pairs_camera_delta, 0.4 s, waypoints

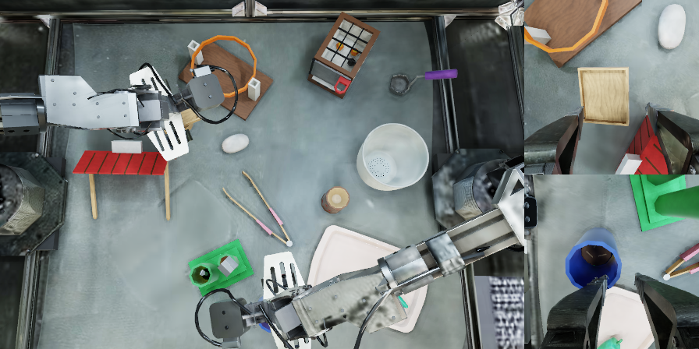R 26 210 701, -17 23 96, -18 -96 20, 24. L -164 -107 770, 12 -10 99, 38 92 4, 65. Camera 845, 2 -21 -98

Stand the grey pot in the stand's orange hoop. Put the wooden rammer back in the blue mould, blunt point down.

R: position x=+46 y=-67 z=-15 rotation rx=+0.1 ry=+3.0 rz=+19.0 grip=+1 | L: position x=+2 y=-9 z=+1 rotation rx=+0.8 ry=+0.5 rz=-0.4 grip=+1
